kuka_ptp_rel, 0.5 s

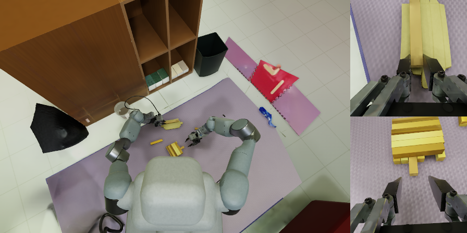R joints 4 66 -107 57 40 31 -37, 348 -85 58, -31 56 -77, 88 48 0, 40. L joints 28 -72 11 -32 7 -9 55, 527 92 30, 13 -63 -77, -98 -20 0, 16. Camera 30 -10 1505, 35 1 -94, 2 -100 -1

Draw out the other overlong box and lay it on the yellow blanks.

R: GRIP(40.2)
L: PTP_REL {A1 0.90, A2 1.68, A3 -0.33, A4 -3.76, A5 -0.46, A6 1.96, A7 0.94}
L: GRIP(26.3)
